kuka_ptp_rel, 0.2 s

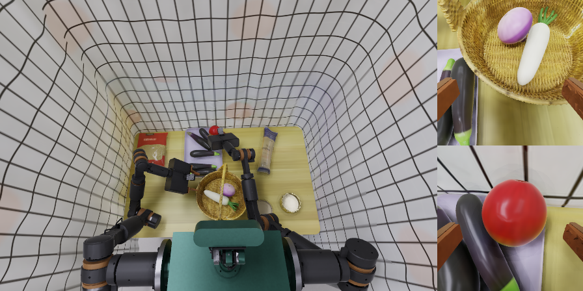R joints 147 -129 -73 -59 -26 53 -4, 621 29 77, 71 29 -64, 22 -96 -19, 72. L joints -121 -95 112 -119 130 -113 -140, 338 132 137, -6 -70 -71, -100 8 1, 72. Camera 68 19 1155, 41 0 -91, -1 -100 -1

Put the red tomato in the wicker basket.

R: PTP_REL {A1 1.45, A2 0.52, A3 0.91, A4 3.09, A5 -0.46, A6 -1.69, A7 2.27}
R: GRIP(72.0)
L: GRIP(72.0)
